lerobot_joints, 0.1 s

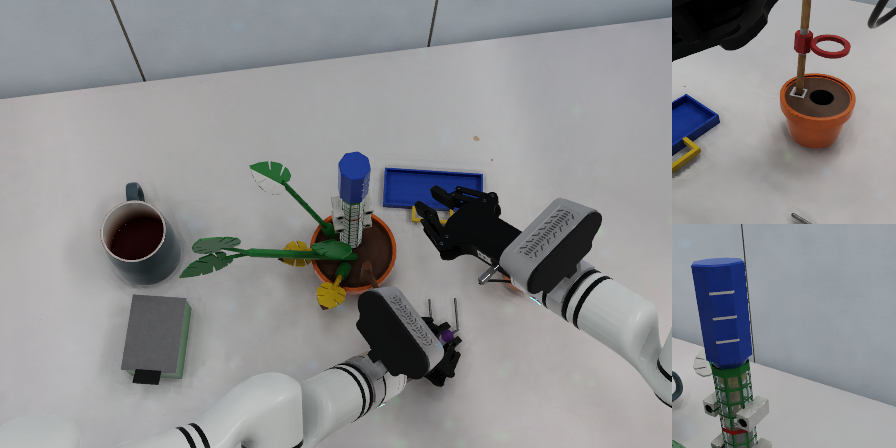R joints 14 87 -134 -83 -9 -3 55, 450 -125 140, 71 56 -42, 61 -79 -2, 21. L joints -44 -121 158 61 -7 -18 -44, 324 -137 16, 36 -63 -68, -87 -50 0, 15. Camera 102 23 1030, 35 -4 -94, -11 -99 0
{"right_j1.pos": 14.2, "right_j2.pos": 87.4, "right_j3.pos": -134.2, "right_j4.pos": -83.4, "right_j5.pos": -9.1, "right_j6.pos": -3.5, "right_j7.pos": 55.0, "right_grip.pos": 33, "left_j1.pos": -44.3, "left_j2.pos": -121.2, "left_j3.pos": 157.7, "left_j4.pos": 61.4, "left_j5.pos": -6.9, "left_j6.pos": -17.9, "left_j7.pos": -44.0, "left_grip.pos": 25}

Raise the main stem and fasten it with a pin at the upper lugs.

{"right_j1.pos": 14.2, "right_j2.pos": 87.4, "right_j3.pos": -134.2, "right_j4.pos": -83.4, "right_j5.pos": -9.1, "right_j6.pos": -3.5, "right_j7.pos": 55.0, "right_grip.pos": 34, "left_j1.pos": -44.1, "left_j2.pos": -120.9, "left_j3.pos": 157.6, "left_j4.pos": 62.5, "left_j5.pos": -6.7, "left_j6.pos": -18.7, "left_j7.pos": -43.9, "left_grip.pos": 0}
